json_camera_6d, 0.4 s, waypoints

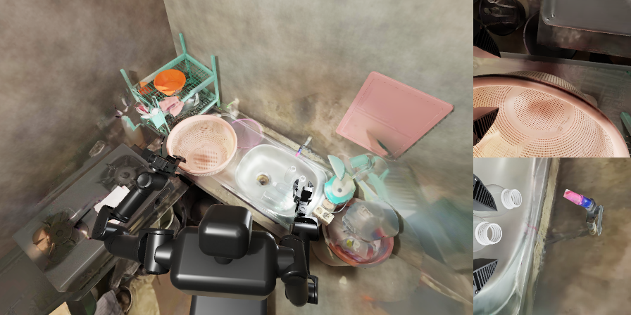R 375 139 1435, 24 -63 74, 97 22 -12, 55. L -288 52 1320, 20 13 97, 45 -89 3, 58. Camera 1397, 0 -49 -87
{"right": {"position": [0.375, 0.139, 1.435], "rotation": [0.088, -0.743, -0.663, 0.967, 0.225, -0.123], "gripper": 0.055}, "left": {"position": [-0.288, 0.052, 1.320], "rotation": [-0.869, -0.433, 0.239, 0.452, -0.892, 0.029], "gripper": 0.058}}

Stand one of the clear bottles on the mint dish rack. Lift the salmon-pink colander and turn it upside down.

{"right": {"position": [0.385, 0.123, 1.482], "rotation": [0.086, -0.743, -0.664, 0.967, 0.222, -0.122], "gripper": 0.050}, "left": {"position": [-0.277, 0.058, 1.367], "rotation": [-0.869, -0.433, 0.239, 0.453, -0.891, 0.030], "gripper": 0.054}}
